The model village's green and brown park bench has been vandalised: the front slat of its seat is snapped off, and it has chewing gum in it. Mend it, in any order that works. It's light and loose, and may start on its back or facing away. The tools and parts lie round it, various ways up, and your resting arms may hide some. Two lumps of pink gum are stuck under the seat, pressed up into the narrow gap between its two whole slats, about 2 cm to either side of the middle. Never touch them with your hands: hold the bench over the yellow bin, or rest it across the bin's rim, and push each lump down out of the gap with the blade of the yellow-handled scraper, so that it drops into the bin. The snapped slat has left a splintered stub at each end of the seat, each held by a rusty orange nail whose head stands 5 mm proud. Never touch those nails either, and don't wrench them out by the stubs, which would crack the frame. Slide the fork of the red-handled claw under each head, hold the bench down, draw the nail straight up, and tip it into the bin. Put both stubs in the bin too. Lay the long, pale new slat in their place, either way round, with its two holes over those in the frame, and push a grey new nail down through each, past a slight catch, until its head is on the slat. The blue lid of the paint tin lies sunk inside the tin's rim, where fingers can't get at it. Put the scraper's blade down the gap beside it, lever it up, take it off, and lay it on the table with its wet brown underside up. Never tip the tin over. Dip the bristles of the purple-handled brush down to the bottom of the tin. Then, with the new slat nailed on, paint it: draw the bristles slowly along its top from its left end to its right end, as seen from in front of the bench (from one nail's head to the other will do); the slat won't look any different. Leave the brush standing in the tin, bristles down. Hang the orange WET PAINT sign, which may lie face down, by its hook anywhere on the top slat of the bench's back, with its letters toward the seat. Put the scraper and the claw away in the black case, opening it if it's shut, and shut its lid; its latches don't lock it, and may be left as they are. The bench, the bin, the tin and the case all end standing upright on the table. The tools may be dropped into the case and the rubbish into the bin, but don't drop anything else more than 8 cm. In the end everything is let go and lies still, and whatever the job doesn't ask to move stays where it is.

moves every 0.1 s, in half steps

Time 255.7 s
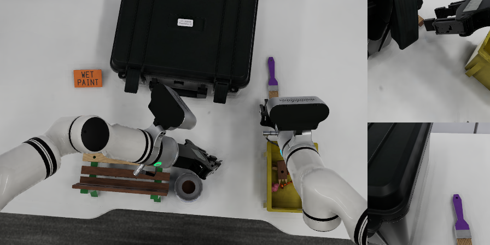C576 R550738317498575566600499504039e585641238 L518735286565576497552453429011e431642258

L466456504451460495490e464490502
L466452502449460496490e466490500
L466448504453462495490e466490500
L466450504457468497490e466490498
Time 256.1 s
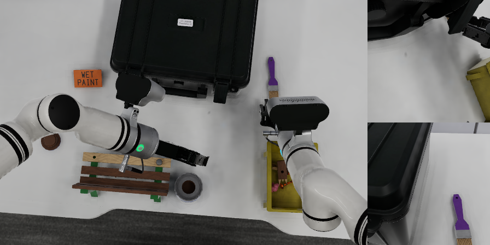C576 R550738317498575566600499504039e585641238 L511726286569572490566432468011e424640258

L470452503461472496490e472490499
L474456503466474498490e474490499
L476464501472480497490e477492496
L482472502482486498490e484494498
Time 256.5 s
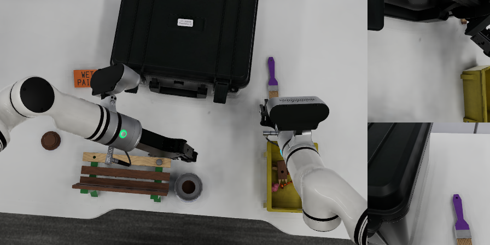C576 R550738317498575566600499504039e585641238 L506718286572568485568427495011e420639258

L488482503488490499490e490496497
L496490502e496498498
hold
hold
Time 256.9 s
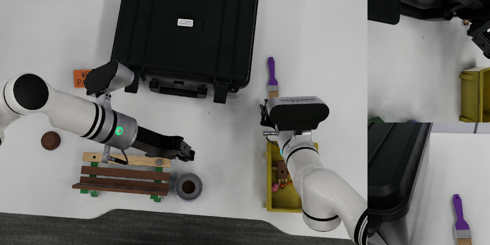C576 R550738317498575566600499504039e585641238 L505716286572567485568427500011e419638258

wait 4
L496500500498498500490e498500498
L484504502490490503490e494498499
L468510504479478506490e486496498
L452516503471470509490e479492496
